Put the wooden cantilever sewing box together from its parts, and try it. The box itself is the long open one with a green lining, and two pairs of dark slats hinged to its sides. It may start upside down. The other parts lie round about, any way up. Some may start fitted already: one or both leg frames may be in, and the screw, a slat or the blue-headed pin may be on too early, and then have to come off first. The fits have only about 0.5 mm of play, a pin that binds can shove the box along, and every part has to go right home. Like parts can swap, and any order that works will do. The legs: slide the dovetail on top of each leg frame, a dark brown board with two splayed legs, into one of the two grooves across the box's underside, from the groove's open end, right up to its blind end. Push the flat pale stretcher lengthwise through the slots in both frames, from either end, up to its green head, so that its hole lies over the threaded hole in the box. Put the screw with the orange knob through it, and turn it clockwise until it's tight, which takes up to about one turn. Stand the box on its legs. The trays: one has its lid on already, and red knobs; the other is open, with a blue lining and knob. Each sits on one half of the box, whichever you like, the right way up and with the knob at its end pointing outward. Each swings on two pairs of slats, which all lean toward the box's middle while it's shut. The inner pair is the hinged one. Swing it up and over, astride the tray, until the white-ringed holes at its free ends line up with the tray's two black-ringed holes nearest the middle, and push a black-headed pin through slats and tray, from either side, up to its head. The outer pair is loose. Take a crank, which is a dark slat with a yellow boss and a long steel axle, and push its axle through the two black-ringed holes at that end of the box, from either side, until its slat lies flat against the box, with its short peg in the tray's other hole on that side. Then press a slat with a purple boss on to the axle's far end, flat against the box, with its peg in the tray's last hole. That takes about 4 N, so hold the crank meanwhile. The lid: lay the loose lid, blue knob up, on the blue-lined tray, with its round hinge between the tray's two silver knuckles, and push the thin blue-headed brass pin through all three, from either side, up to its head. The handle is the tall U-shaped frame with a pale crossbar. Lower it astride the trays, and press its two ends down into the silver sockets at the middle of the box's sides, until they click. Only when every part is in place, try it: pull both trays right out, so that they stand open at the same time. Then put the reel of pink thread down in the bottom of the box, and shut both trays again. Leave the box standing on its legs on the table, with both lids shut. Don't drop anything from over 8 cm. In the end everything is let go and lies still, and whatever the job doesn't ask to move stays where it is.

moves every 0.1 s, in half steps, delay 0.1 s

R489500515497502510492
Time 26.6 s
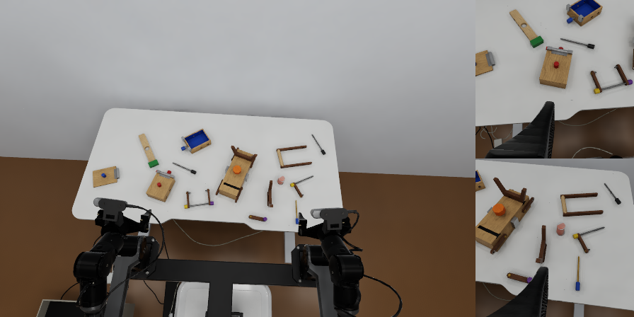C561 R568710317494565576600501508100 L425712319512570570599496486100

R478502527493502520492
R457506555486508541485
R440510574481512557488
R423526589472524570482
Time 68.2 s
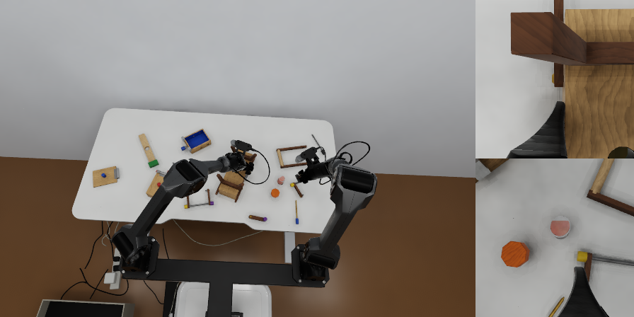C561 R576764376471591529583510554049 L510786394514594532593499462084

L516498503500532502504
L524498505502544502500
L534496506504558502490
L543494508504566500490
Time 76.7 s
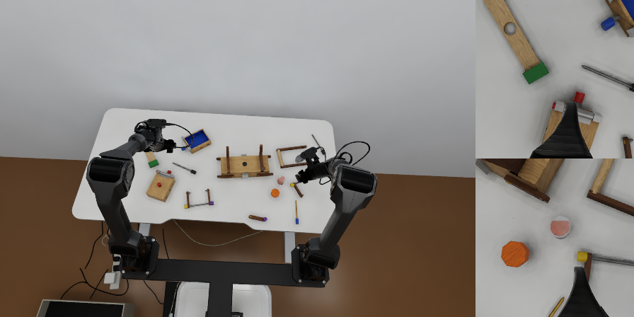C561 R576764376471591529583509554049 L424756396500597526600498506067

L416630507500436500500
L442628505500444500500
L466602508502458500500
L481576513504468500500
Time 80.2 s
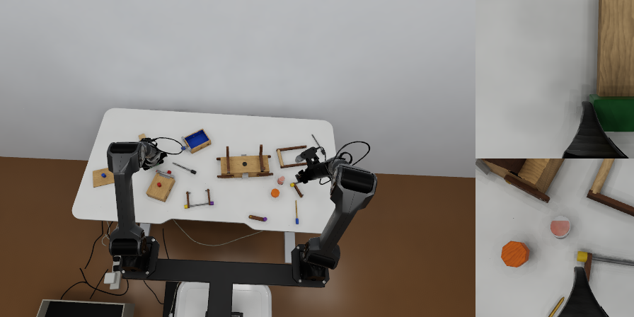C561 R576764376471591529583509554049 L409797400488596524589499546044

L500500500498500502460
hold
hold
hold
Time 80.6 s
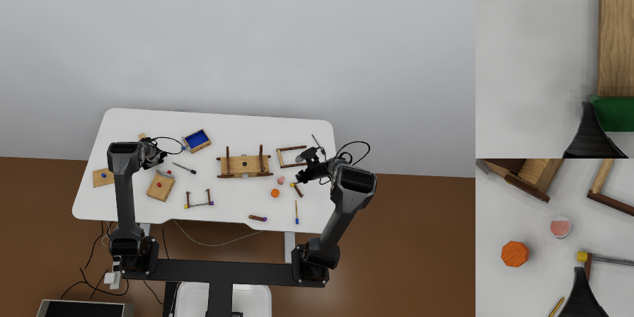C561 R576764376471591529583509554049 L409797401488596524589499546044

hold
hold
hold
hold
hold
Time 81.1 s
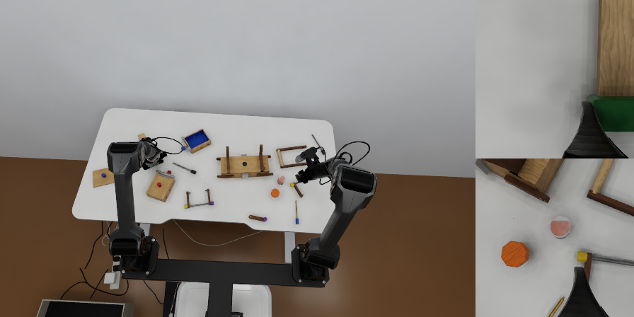C561 R576764376471591529583509554049 L409797401488596524589500546044

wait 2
R492508508496506506491 L500486500
R483518517493512510491 L500472500
R464536532485522523479 L504442496502516500490
R448552539478530531484 L508416496502530500490
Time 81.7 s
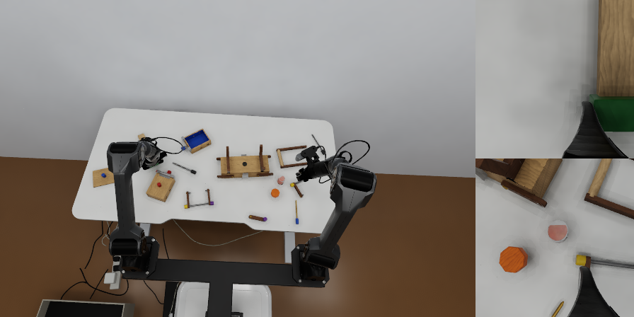C561 R574766379469591529585513550033 L409794400488597523589500545044

R433566552472540544475 L520410491502556502490
R423574560467548550482 L527418486502574502490
R418578567465550552484 L533442482500580502490
R442552543474536538493 L525464489502560500490
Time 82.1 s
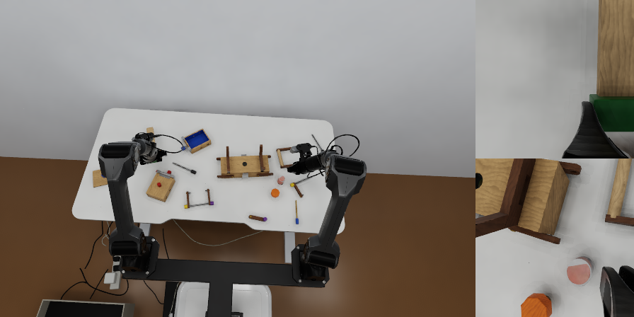C561 R565776387456587524588537529003 L413783398495597524598500517044

R442552543474536538500 L532470494506564502490
R436546538478530533500 L538472494506572502490
R426546540478532533500 L546474491506584504490
R435530520485522523500 L550476491506588504490
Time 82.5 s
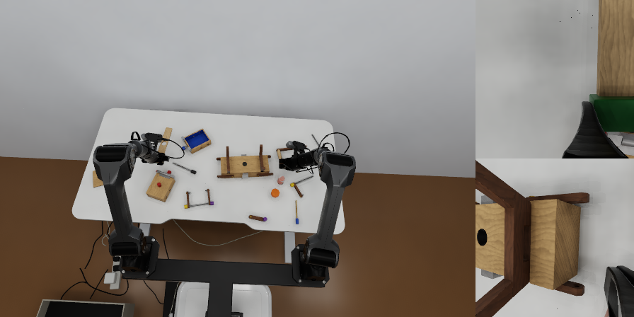C561 R556785395445580523583555506000 L419779396507597523597498478044

R444514507493512512500 L551482485504588502490
R468506500496504506500 L553486481502590502490
R486504499 L553486481502590502490
R498506498 L553486483502590502490
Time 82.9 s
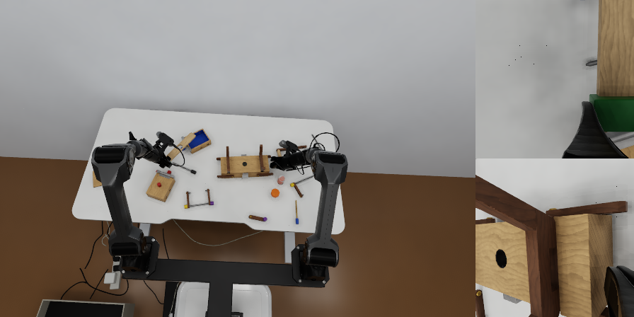C561 R547787396441577523579561499000 L427778394518597518574499433044

R500506498 L555486487502590502490
R500506498 L557490489502590502490
R500506498 L561498484502592504490
R500506498 L561518482500572504490
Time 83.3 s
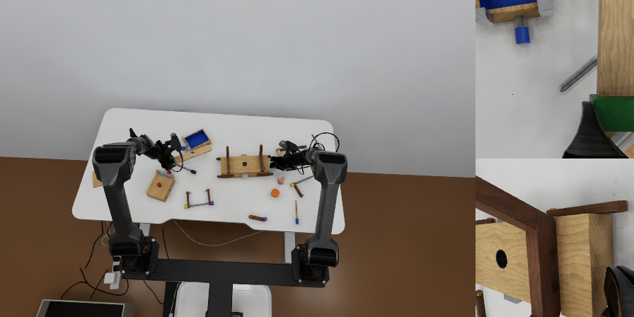C561 R547787396441577522579561498000 L437776393525596508528500404044

R500504498 L557530485498550502490
L544532492498526502490
L530526496498512500490
L516516499
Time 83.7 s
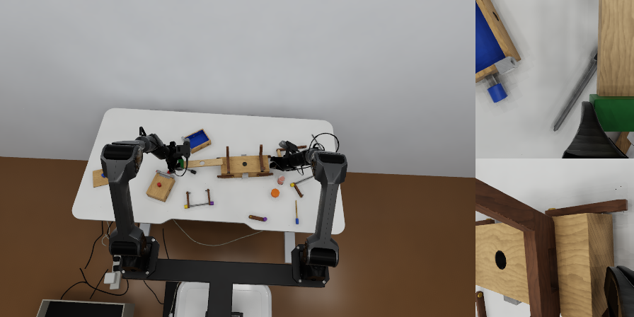C561 R547787396441577523579561498000 L444780392526597501508499400044

L506508502
hold
hold
hold
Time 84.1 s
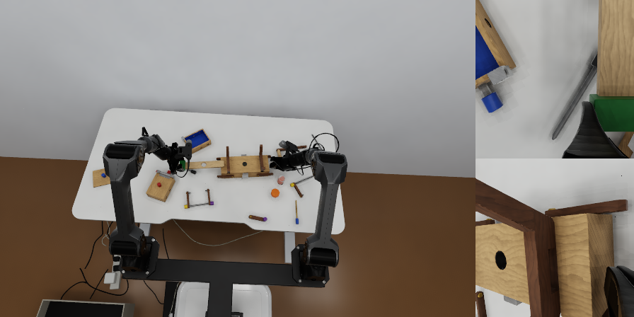C561 R547787396441577523579561498000 L445781391526597500506499400044

R498500500 L502506502
R496500500 L500512504500502500490
R494500498 L500512504
R494500498 L498506502
R494502498 L502502502
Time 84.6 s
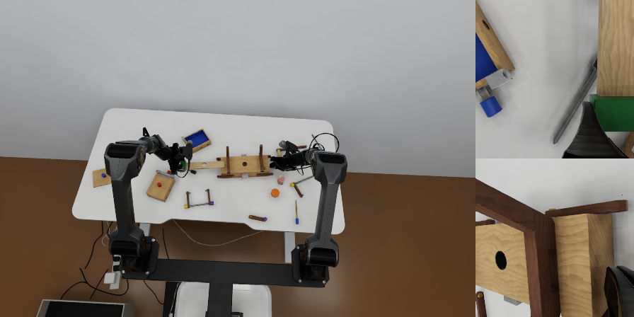C561 R547787396441577523579561497000 L445782392526597500505499400044

R496502498 L506502500
L510502501
L514500501
L514502501
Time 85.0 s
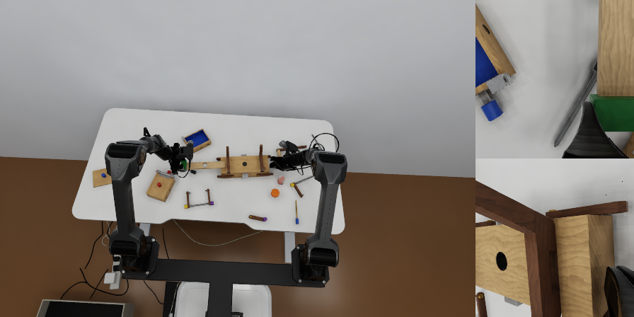C561 R547787397441577523579562497000 L447782392526596500504499400044

L514500501
L514500503
L512500503
L524502505
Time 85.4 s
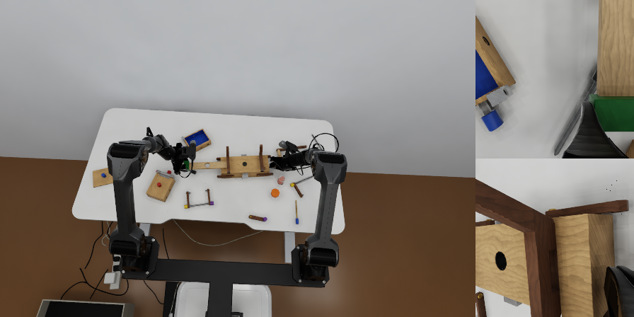C561 R547788396441577523579561497000 L449782392527596500504499400044

L536502504
L528500502
L514500501
hold
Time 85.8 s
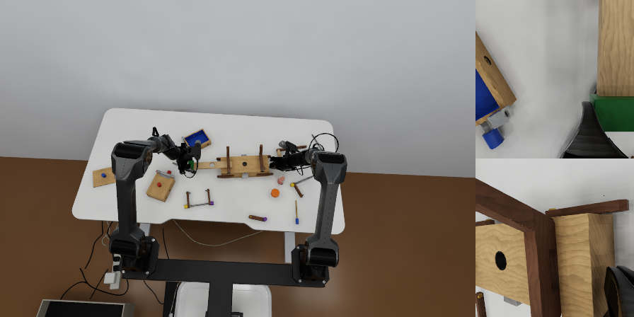C561 R546788396441577523579561497000 L454783392527596500504498400044

L496500502
L496500502
L496500502
L496500502
hold
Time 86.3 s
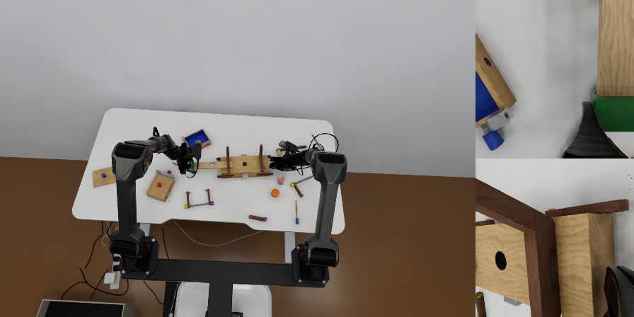C561 R546788396441577523579561497000 L455783392526596500504499400044

L518500501502498498490
R498500500 L540502502
L556500503
R498500500 L564500502
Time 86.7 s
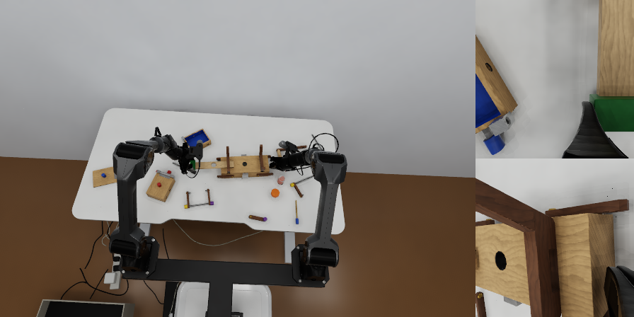C561 R546788396441577523579561497000 L457783393526596500505499400044

L562500502
L560500505
L558498505500500498490
L560498505
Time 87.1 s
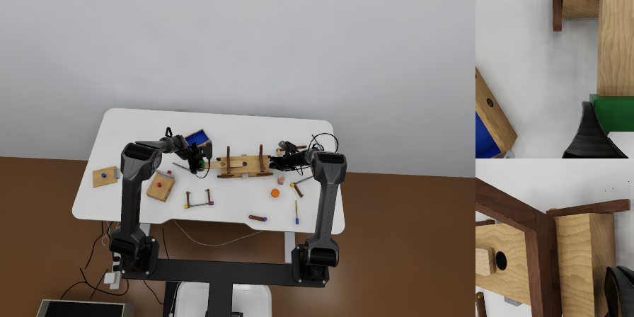C561 R546788396441577523579561497000 L467783393527596500506499400044

L562498502
L564498502
L568498500
R496498498 L576496500
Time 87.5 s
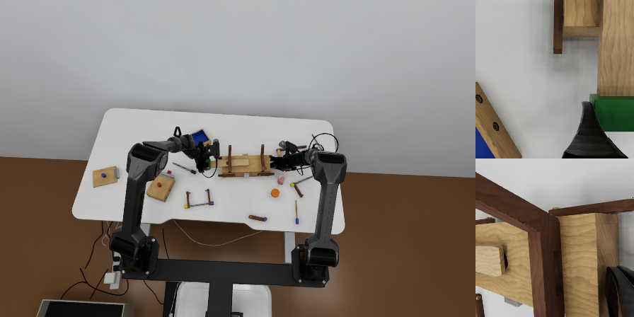C561 R547788397442578524580560497000 L474783395526597501506500400044

R492496496 L564498494
R486496495 L551498489
R484496493 L539498488500504494490
R484496493 L537498488500504494490
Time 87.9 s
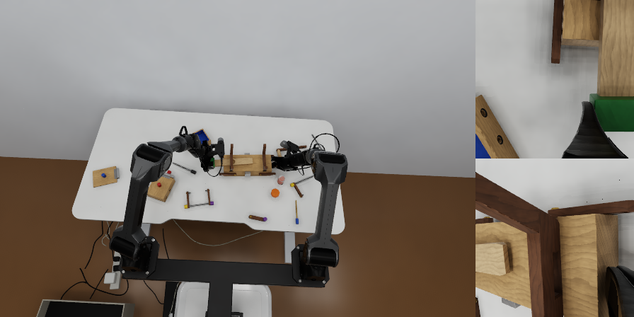C561 R548788397443578525580560496000 L478783396525597501508499400044

R486496495 L537498488500506494490
R486496495 L535498488500504494490
R486496495 L535498488500504494490
R486496495 L535498488500504494490
R486496495 L529498490500506496490
R486496495 L526498495500508496490
R486496495 L520498497500508496490
R486496495 L516498499500510496490
R486496495 L510500501500510498490
R486496495 L506500504500510498490
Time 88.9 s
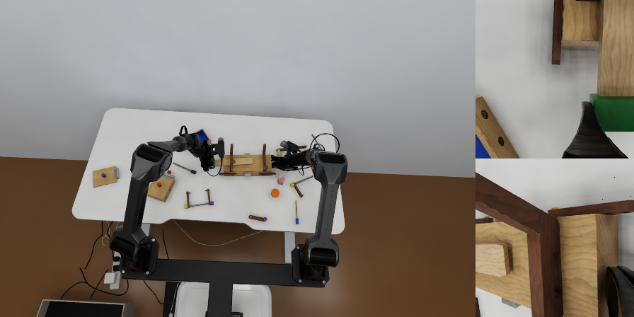C561 R548788397443578525580560496000 L478783396525597501506499400044

R486496495 L500500504500508498490
R488496495 L496500506500508498490
R490496497 L500500504500506498490
R494498498
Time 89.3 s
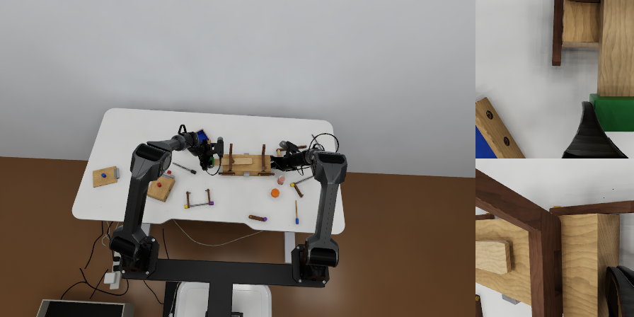C561 R547788396442578524580560497000 L477783397525597500503500400044

L506500498
L508500498
L508500498
L508500498
L506500498
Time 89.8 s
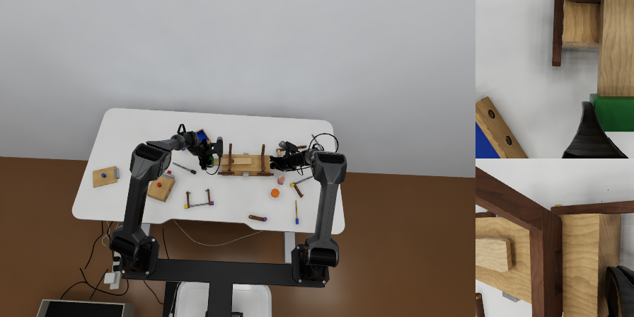C561 R547788396441578523579561497000 L476783398525597500503500400044

L506500498
L506500498
L506500498
R502498500502506500500 L504502508502506502490
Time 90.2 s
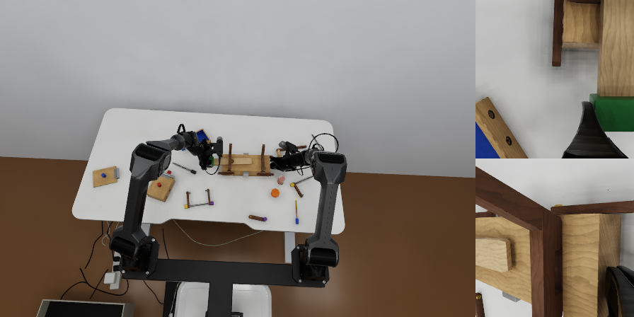C561 R547788396441578523579561497000 L476783398525597500503499400044

R506498500502512500500 L503506518502510506490
R508498500502514500500 L503506516502508506490
R510498501502514500500 L503506510
R510498503502510498500 L514506503
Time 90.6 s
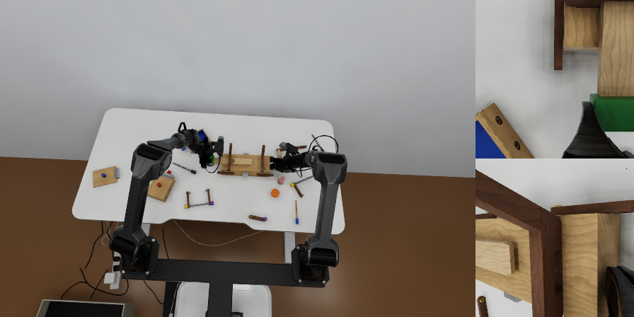C561 R546788395441577526578562492000 L477783400524597499497500400044

R510498505502506498500 L528504500
R510498505 L540504500
R510498505 L550504499
R510498505 L540504498
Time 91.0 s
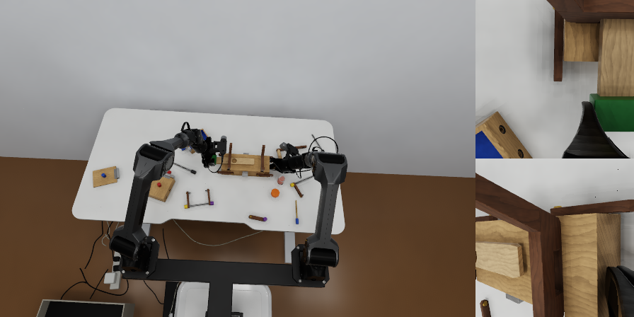C561 R546788395441576527577563491000 L481783400524597499497500400044

R512498505 L524504497
R510500505 L514506495
R510498505 L510506495
R510500505 L508506496
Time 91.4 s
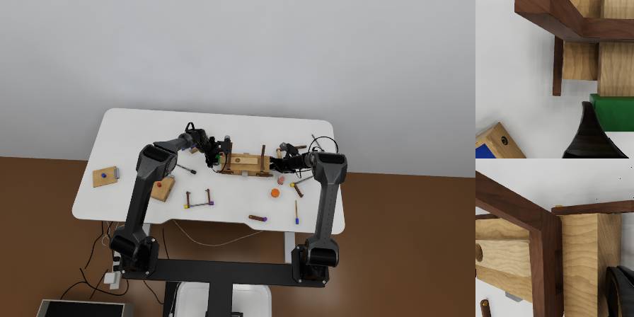C561 R546788395441576527578563491000 L483783400523597500498500400044

R510500505 L506504496
R510500505 L504504496
R510500505 L502506496
R508502506 L500506498
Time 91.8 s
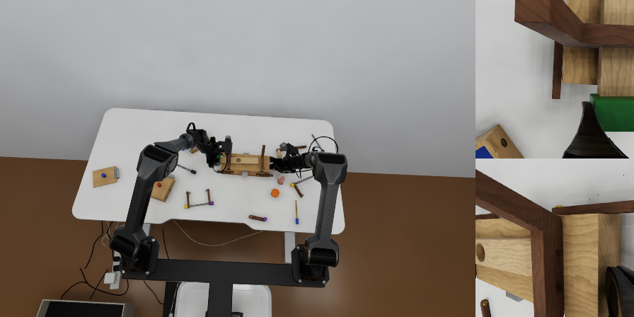C561 R546787395442576527578562491000 L484783400523597500498500400044

R508502504 L500504498
R508502504 L500504498
R508502504 L500504498
R506502502 L500504498
R506502502 L500504498
R504502502 L500504498
L500504498
L500504498
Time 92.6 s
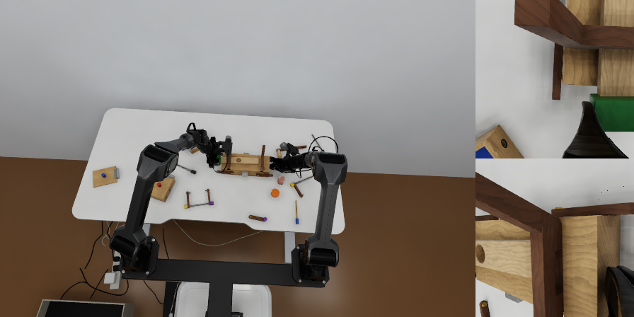C561 R546787395442577528578562491000 L484783400523597500498500400044

L500504498
R500502498500504498500 L500500502498506502490
R498502496500508498500 L500496508498512504490
R498502494500510500500 L500498506498510502490
R498502492498510500500 L492498504498506502490
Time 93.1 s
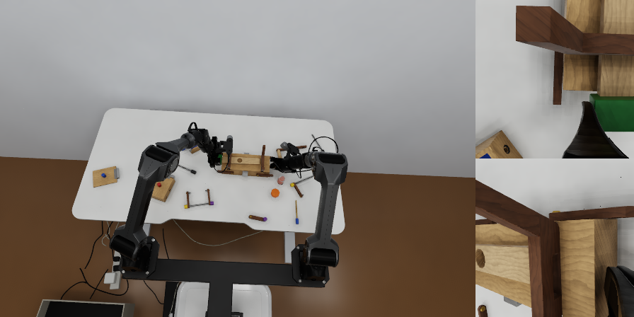C561 R547787396444577530578561489000 L486783401523597499495500400044

R498502492498506500500 L490498503
R498500494 L494498502
R498500494 L498498502
R500502494 L502498500
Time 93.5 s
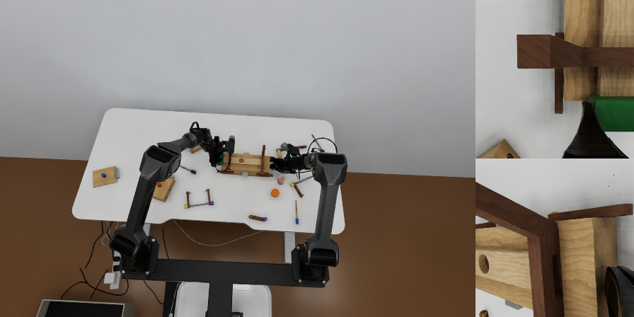C561 R547787395445577531578561487000 L488783401523597499493500400044

R498502494 L506498500
R498500496 L508498500
R496500498500500502500 L514496499
R494498498 L518496499498500500490
